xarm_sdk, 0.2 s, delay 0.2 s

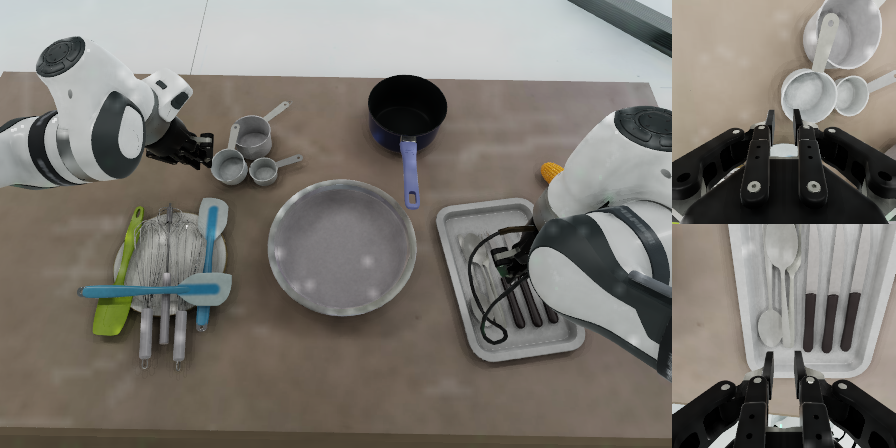R 386 -289 136, -5 1 -100, 15 -99 -2, 21. L 627 275 78, 20 -21 -96, 2 -97 22, 23. Camera 143 -4 790, 45 1 -89, 3 -100 0
right.set_servo_cartesian([385.9, -289.2, 136.3, -179.1, 2.7, 8.9])
right.set_gripper_position(204)
left.set_servo_cartesian([627.4, 274.7, 78.2, 166.9, -11.2, 3.7])
left.set_gripper_position(220)

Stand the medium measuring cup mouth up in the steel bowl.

right.set_servo_cartesian([416.1, -339.3, 243.6, -179.9, 0.1, 6.7])
right.set_gripper_position(266)
left.set_servo_cartesian([636.2, 273.8, 65.1, 167.8, -11.6, 3.1])
left.set_gripper_position(225)
